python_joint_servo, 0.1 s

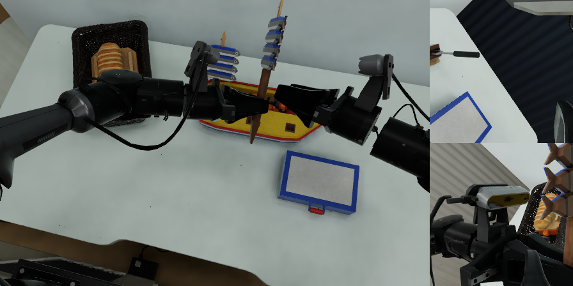R joints 2 98 -61 -86 -62 104, 391 -69 380, 36 90 -23, 56 -41 -72, 45. L joints -22 109 -69 80 -52 -105, 390 -26 326, 29 -93 -22, -57 -35 74, 14. Camera 116 -16 823, 36 8 -93, 23 -97 0
right.servo_j([0.041, 1.713, -1.062, -1.495, -1.089, 1.821])
right.gripper.move(0.045)
left.servo_j([-0.383, 1.910, -1.200, 1.389, -0.902, -1.833])
left.gripper.move(0.014)

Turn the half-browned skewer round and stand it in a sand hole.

right.gripper.move(0.046)
left.servo_j([-0.367, 1.881, -1.183, 1.381, -0.972, -1.824])
left.gripper.move(0.000)
